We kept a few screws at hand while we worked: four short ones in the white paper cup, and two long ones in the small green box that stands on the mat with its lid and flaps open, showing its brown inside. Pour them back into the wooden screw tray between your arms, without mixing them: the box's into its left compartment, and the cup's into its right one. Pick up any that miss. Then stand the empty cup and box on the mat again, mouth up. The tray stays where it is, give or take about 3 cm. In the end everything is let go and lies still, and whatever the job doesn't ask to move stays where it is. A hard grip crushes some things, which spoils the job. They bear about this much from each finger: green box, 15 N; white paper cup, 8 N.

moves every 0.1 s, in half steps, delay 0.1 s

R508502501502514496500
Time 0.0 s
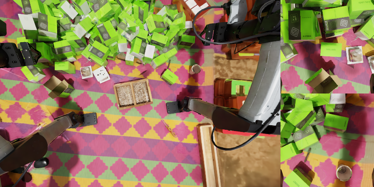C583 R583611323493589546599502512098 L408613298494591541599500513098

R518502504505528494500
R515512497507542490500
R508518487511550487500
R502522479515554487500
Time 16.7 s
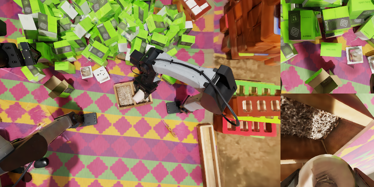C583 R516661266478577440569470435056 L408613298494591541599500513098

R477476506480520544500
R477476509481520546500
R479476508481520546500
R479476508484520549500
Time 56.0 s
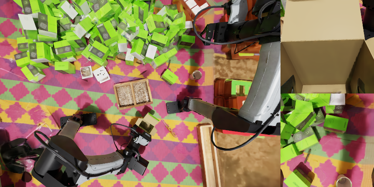C583 R583611323493588547599502512098 L523662229553536577582501443068

L477458519455498493500
L469478522452498495500
L464502521453500500500
L461518521454502504500
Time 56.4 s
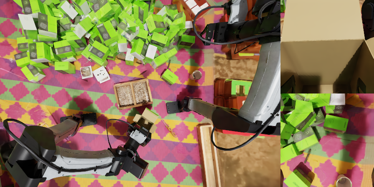C583 R583611323493588547599502512098 L520651233555547569583480448068

L461522518452504502500
L463520514451504501500
L464520511450504499500
L466520507450504499500
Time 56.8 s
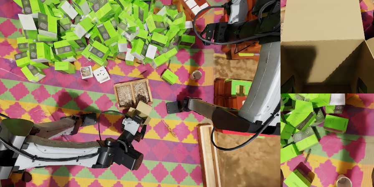C583 R583611323493588547599502512098 L514650239555559558583466456068

L467522506449504498500
L468524503449506498500
L471524501448506496500
L476522498448508496500
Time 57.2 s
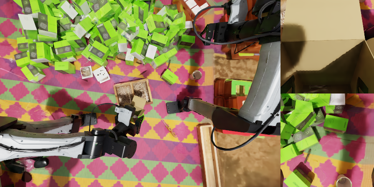C583 R583611323493588547599502512098 L509649244557569545582452468068

L481522494448508493500
L481522491447510492500
L485522489447510492500
L489520488447510489500
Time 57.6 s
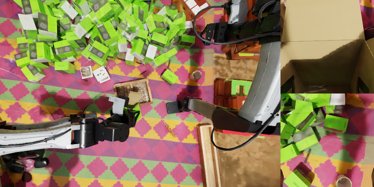C583 R583611323493588547599502512098 L504649248561574530579441484068

L495518486454510491500
L498520487463510493500
L502516486470510492500
L502514486475508493500
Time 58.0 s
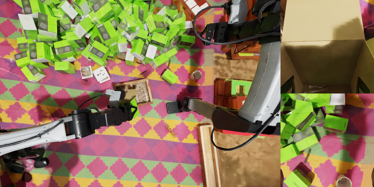C583 R583611323493588547599502512098 L502650250563576517577437496068

L503512490483506493500
L505508494486504495500
L504510499489504495500
L506508495492504496500
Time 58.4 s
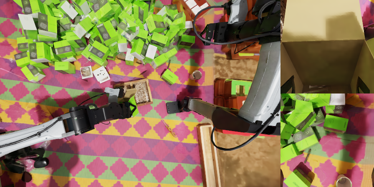C583 R583611323493588547599502512098 L502650251564576514576435501068

L507508493495506496500
L509508489495508496500
L509508489496508498500
L509508489496506498500
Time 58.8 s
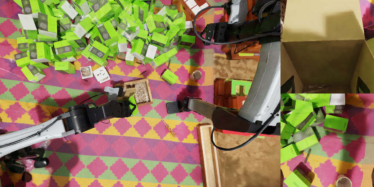C583 R583611323493588547599502512098 L501650251564576513576435502068

L507508490496506498500
L509508491498506497500
L507506493
L508502497
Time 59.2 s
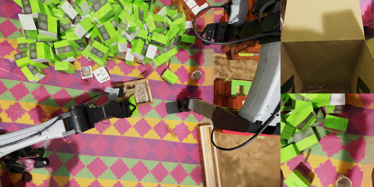C583 R583611323493588547599502512098 L502652250565576511576435502068

L507498500
L504498499
hold
hold
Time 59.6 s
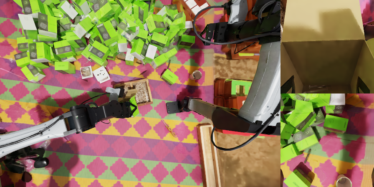C583 R583611323493588547599502512098 L503651250566575510575434502068

hold
hold
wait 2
L501498492488504497500
L505494479475510493500
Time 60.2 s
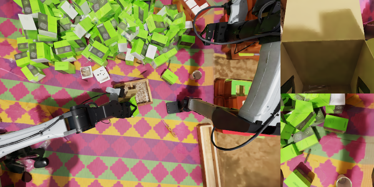C583 R583611323493588547599502512098 L503651250566575510575434501068

L503492483465508489500
L500490490458506486500
L499490496455504486500
L500492493451506486500
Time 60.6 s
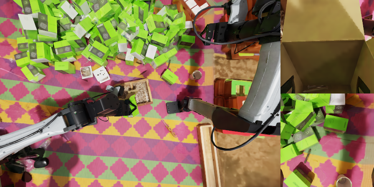C583 R583611323493588547599502512098 L502650250570571497571430511068

L500490493451506486500
L501486494449506485500
L501480494448506483500
L501476494448506483500
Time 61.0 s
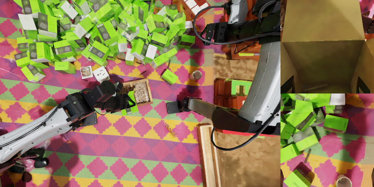C583 R583611323493588547599502512098 L501650252574565483567431527068

L500474497450504482500
L499470498450504482500
L501466502449504480500
L500464503449504480500
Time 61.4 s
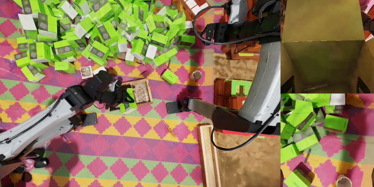C583 R583611323493588547599502512098 L500650254578555470562434543068

L501462504449504480500
L500460507450504479500
L499462508450504482500
L497466510451504484500
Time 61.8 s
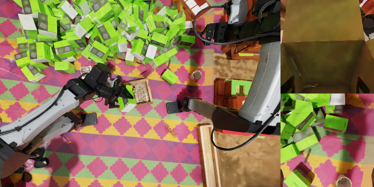C583 R583611323493588547599502512098 L500648257582541461557440557068

L497468502461504487500
L498472501466504487500
L497474502466504487500
L498476504473502490500
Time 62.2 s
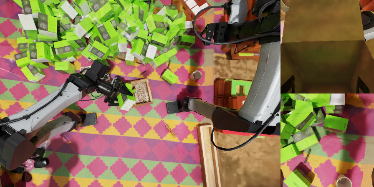C583 R583611323493588547599502512098 L500647258584532455555447565068

L497480507474500492500
L498478504477500492500
L499482506478500494500
L499484506479500495500
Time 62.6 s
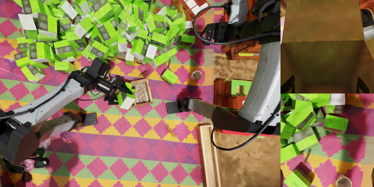C583 R583611323493588547599502512098 L500647260585527454553450569068

L500482503482500496500
L500480503486500495500
L501480502488502497500
L501480502488502497500
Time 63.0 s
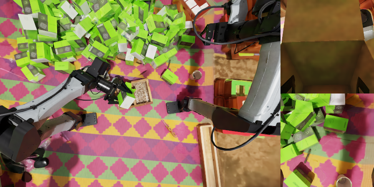C583 R583611323493588547599502512098 L500647260585526454553451570068

L500480500488500497500
L499482498488500497500
L499486498489500498500
L499488498492500499500
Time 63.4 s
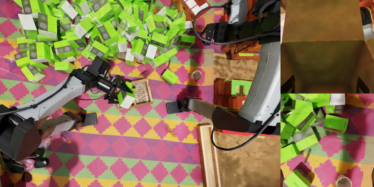C583 R583611323493588547599502512098 L500646260585523453552452571068

L500494500493500500500
hold
hold
hold
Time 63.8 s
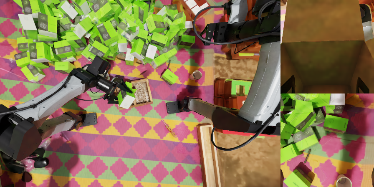C583 R583611323493588547599502512098 L500645260585521452552454572068

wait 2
L501508504509498506500
L502514506517496510500
L504516502531496515500
L504516495543496518500
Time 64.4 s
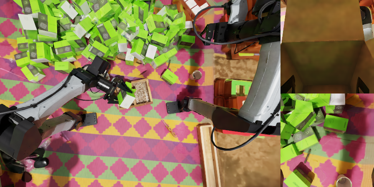C583 R583611323493588547599502512098 L500646261585525454553455572068

L505514489553496518500
L503518488556496519500
L503528490555494522500
L501534494556494523500
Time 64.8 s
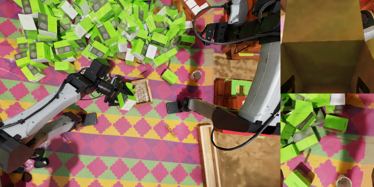C583 R583611323493588547599502512098 L501645257582540460557442559068

L502534499558492522500
L500534503558492522500
L499530506560490521500
L500528510561490520500
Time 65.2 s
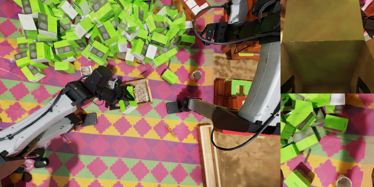C583 R583611323493588547599502512098 L501648254577556471563436543068

L499526513563490519500
L497526517563488519500
L497522520565488517500
L496516522565488517500
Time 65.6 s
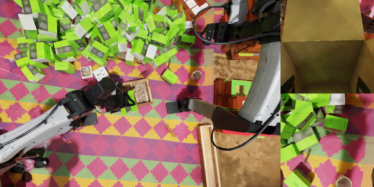C583 R583611323493588547599502512098 L501650251571569485570433526068

L498510528566488516500
L500506530565488515500
L498502528567490514500
L498496528568490512500
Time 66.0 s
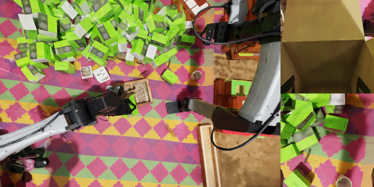C583 R583611323493588547599502512098 L502652249565576502576435509068

L502490526569490510500
L505484524569490510500
L510480520567492508500
L516476518567492508500
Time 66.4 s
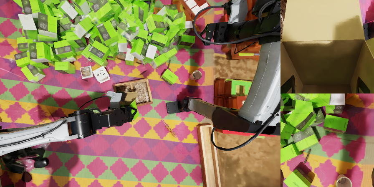C583 R583611323493588547599502512098 L503653246560578520580441490068

L525472517568494505500
L529470513568494505500
L530472510567494504500
L535470507568496502500
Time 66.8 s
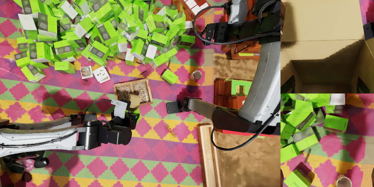C583 R583611323493588547599502512098 L506654242555575536584452473068

L536470506567496501500
L540468503568496498500
L542468499566496496500
L539468496566498496500
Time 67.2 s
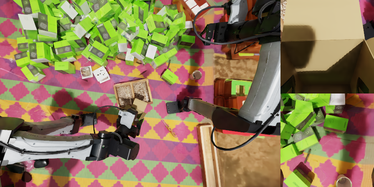C583 R583611323493588547599502512098 L512656238552568552585467458068

L540470493566498496500
L540470491566498496500
L541474488565498495500
L540476483566498492500
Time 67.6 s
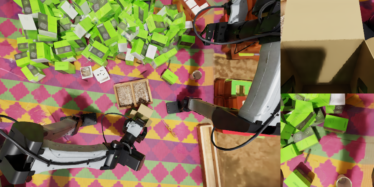C583 R583611323493588547599502512098 L518658233552555565584483448068

L538496480557498491500
L538512477549498486500
L532512482539498486500
L518514494531498488500
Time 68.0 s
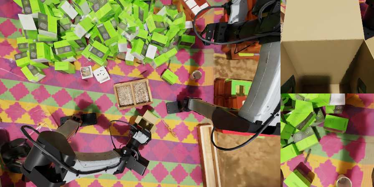C583 R583611323493588547599502512098 L524665229553543573582496443068

L508508501523496488500
L502508506522496489500
L496514508523496494500
L491506509521498495500
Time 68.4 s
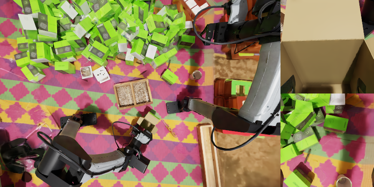C583 R583611323493588547599502512098 L526670228553540574582496443068

L487502509520498498500
L487500509520498498500
L487502509520496498500
L485502511520496498500
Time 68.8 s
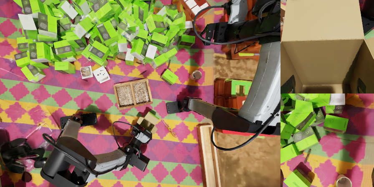C583 R583611323493588547599502512098 L526673228553540574582497443068

L487500512519496496500
L487502512518498497500
L487502512518498497500
L485504511517498500500
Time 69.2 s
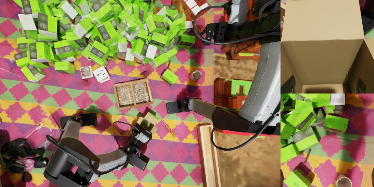C583 R583611323493588547599502512098 L526674228554538575582497443068

L484506509516498501500
L486506508514498502500
L486506508514500502500
L486506508514500502500
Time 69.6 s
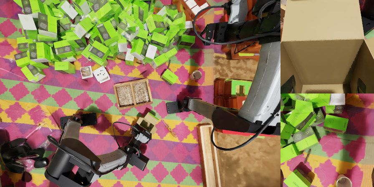C583 R583611323493588547599502512098 L526674228554536576582498443068

L486506508512500503500
L484506509512498503500
L486506508510498503500
L486504508508498504500
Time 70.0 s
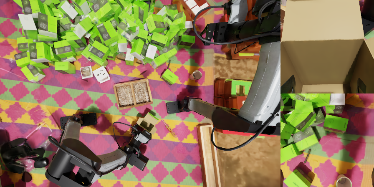C583 R583611323493588547599502512098 L525674228554534577582498443068

L487504507505500504500
L492502506
L497502502
hold
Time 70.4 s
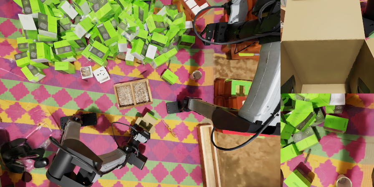C583 R583611323493588547599502512098 L524675229554532578582501443068

hold
hold
L502500499500500503530
L502500499498500501530
L502498499500500500517
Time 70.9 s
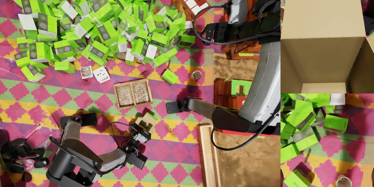C583 R583611323493588547599502512098 L523676229553534578582503443097

L504492499
L506490498
L506490498501498494500
L500492500
L494492499502496496500
L490492493502496496500
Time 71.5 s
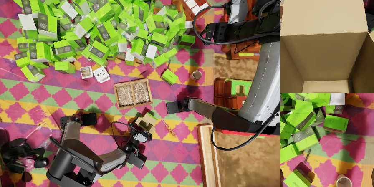C583 R583611323493588547599502512098 L523676229553534578582503443097

L485490486
L485488483
L485488479
L483486480
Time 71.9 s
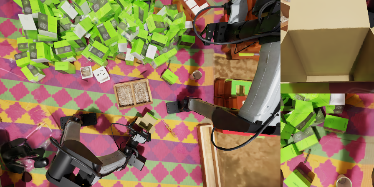C583 R583611323493588547599502512098 L521676227552535578583503444097

L484484482502498496500
L480482482
L478482484500496497500
L473482480500498507500
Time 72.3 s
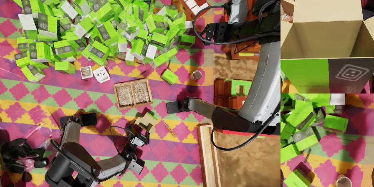C583 R583611323493588547599502512098 L518675223552536578583502444097

L469484481501498514500
L463474473490498524500
L458462466478498528500
L465442466468498531500
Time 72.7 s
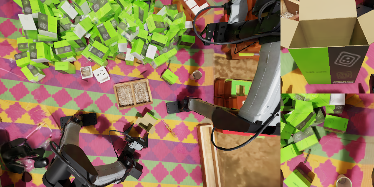C583 R583611323493588547599502512098 L515672218549542576582507444097

L468424469460498529500
L472418478458498531500
L469424485461500535500
L466434495463502541500
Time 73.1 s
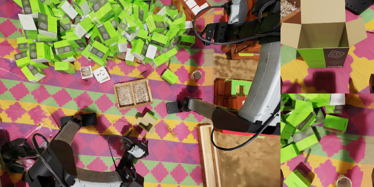C583 R583611323493588547599502512098 L514660213543562565582502443097

L465438496464502546500
L473426497464502539500
L483412497464502529500
L491418501472500516500
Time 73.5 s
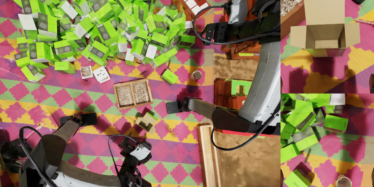C583 R583611323493588547599502512098 L514650212531579552582505443097

L496430505477500506500
L491458504488502504500
L487476502492502503500
L488482501
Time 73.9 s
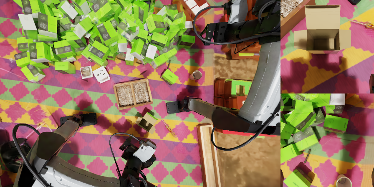C583 R583611323493588547599502512098 L514644212529584546583502444097

L491480501
L493480500
L494478502
L496480501
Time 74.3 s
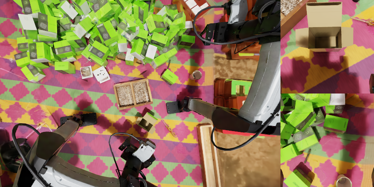C583 R583611323493588547599502512098 L513643212528585545582503444097

L498484501
L500494500
hold
hold
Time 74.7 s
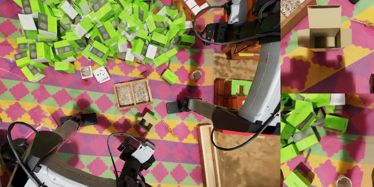C583 R583611323493588547599502512098 L513641212530585544582501443097

hold
hold
hold
hold
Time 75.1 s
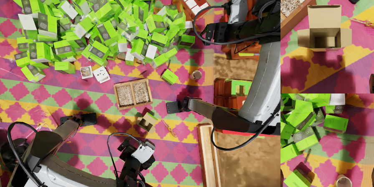C583 R583611323493588547599502512098 L513641212530585544582501443097

hold
hold
hold
hold
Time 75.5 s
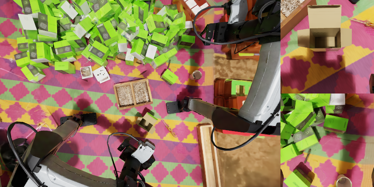C583 R583611323493588547599502512098 L513641212530585544582501443097

hold
hold
hold
